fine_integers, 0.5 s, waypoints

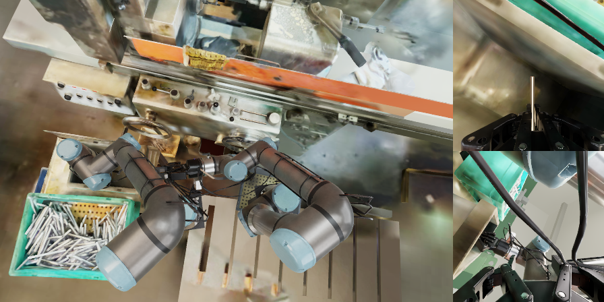R 149 281 264, -4 98 20, -50 -20 84, 69. L 239 541 82, 0 1 -100, -31 95 0, 9. Camera -51 117 1288, 24 -10 -97, -13 -99 7
14924,28110,26404,-5088,17018,21173,6900,23906,54113,8246,-4998,30997,77,866

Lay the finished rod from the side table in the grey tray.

14904,28101,26412,-5224,16935,21157,6845,23399,53185,3328,-4897,31018,-11,10
